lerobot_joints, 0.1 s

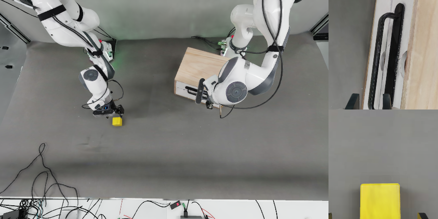R joints 24 12 -6 -140 -19 169 36, 520 -331 90, 29 1 -96, 6 -100 1, 83. L joints -14 15 -13 -101 -8 98 76, 455 239 238, -39 -4 -92, -91 19 38, 23. Camera 823 27 1040, -34 -4 -94, 0 100 -4
{"right_j1.pos": 23.5, "right_j2.pos": 11.9, "right_j3.pos": -5.7, "right_j4.pos": -140.2, "right_j5.pos": -19.4, "right_j6.pos": 168.7, "right_j7.pos": 36.0, "right_grip.pos": 99, "left_j1.pos": -14.4, "left_j2.pos": 15.4, "left_j3.pos": -13.4, "left_j4.pos": -101.4, "left_j5.pos": -8.3, "left_j6.pos": 97.9, "left_j7.pos": 76.0, "left_grip.pos": 28}

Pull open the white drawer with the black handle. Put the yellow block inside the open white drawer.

{"right_j1.pos": 24.4, "right_j2.pos": 12.0, "right_j3.pos": -6.6, "right_j4.pos": -140.3, "right_j5.pos": -20.7, "right_j6.pos": 169.4, "right_j7.pos": 37.9, "right_grip.pos": 99, "left_j1.pos": -15.2, "left_j2.pos": 17.9, "left_j3.pos": -14.1, "left_j4.pos": -98.9, "left_j5.pos": -6.6, "left_j6.pos": 97.2, "left_j7.pos": 79.0, "left_grip.pos": 28}
